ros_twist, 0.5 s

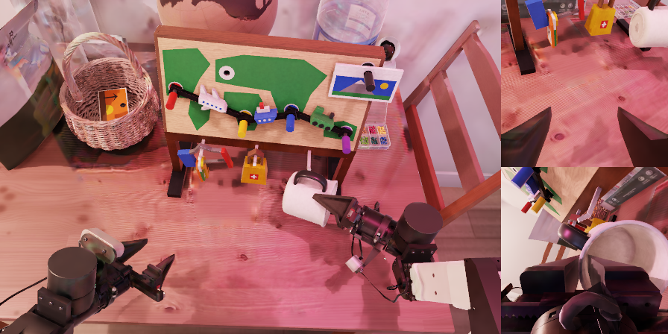R 364 -152 140, 56 83 -9, 33 -32 -89, 7. L 259 146 130, 66 -55 -51, -52 -83 22, 64. Camera 0 4 849, 52 -3 -85, -1 -100 3

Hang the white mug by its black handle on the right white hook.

right_twist: {linear: {x: -0.001, y: 0.003, z: 0.005}, angular: {x: -0.04, y: -0.10, z: 0.05}}
right_gripper: {position: 0.000}
left_twist: {linear: {x: 0.000, y: 0.000, z: 0.000}, angular: {x: 0.00, y: 0.00, z: 0.00}}
left_gripper: {position: 0.065}
